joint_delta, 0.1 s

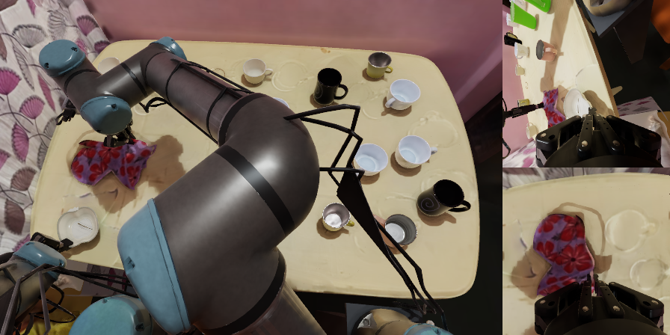R joints 136 -40 63 -113 -90 -220, 447 412 28, 0 0 -100, 100 -7 0, 9. L joints 153 -92 155 -158 -127 -5, 150 488 41, 56 -20 -80, -73 34 -60, 1. Camera 75 9 746, 39 7 -92, 9 -100 -4

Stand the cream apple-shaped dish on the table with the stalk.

R499502498501500499491 L495517504477500494499
